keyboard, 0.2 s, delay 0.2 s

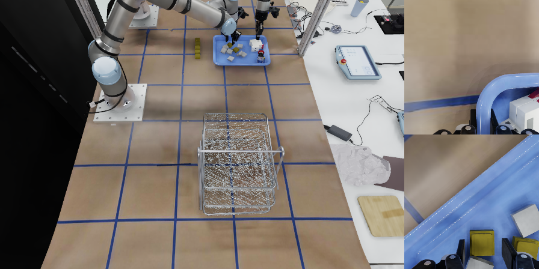R 167 950 1196, 9 99 10, 77 -1 -63, 45. L 343 967 1249, -1 96 -26, -2 -26 -96, 16. Camera 988, -1 87 49, 100 1 0

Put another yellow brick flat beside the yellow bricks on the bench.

R> f2 L> x16
